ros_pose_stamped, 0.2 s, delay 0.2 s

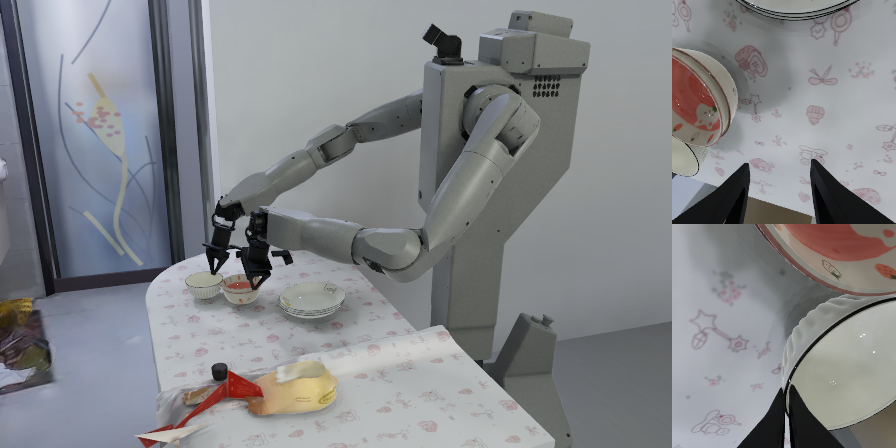R 774 -236 65, 26 17 -95, 49 82 28, 3. L 646 7 134, 18 -26 -95, -21 93 -29, 41. Base. Head -14 57. Camera 626 1648 906, -13 -93 -34, -99 14 0
right_pose: {position: {x: 0.7738, y: -0.2363, z: 0.0654}, orientation: {x: 0.272, y: 0.949, z: 0.120, w: 0.104}}
right_gripper: {position: 0.0029}
left_pose: {position: {x: 0.6461, y: 0.0067, z: 0.1339}, orientation: {x: -0.117, y: 0.981, z: -0.139, w: 0.074}}
left_gripper: {position: 0.0412}
base: {forward: 0.0000, left: 0.0000, turn_left: 0.000}
head: {pan: -0.244, tilt: 0.995}

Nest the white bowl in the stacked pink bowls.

right_pose: {position: {x: 0.7724, y: -0.2386, z: 0.0667}, orientation: {x: 0.269, y: 0.952, z: 0.112, w: 0.096}}
right_gripper: {position: 0.0000}
left_pose: {position: {x: 0.6463, y: 0.0070, z: 0.1339}, orientation: {x: -0.117, y: 0.981, z: -0.139, w: 0.074}}
left_gripper: {position: 0.0421}
base: {forward: 0.0000, left: 0.0000, turn_left: 0.001}
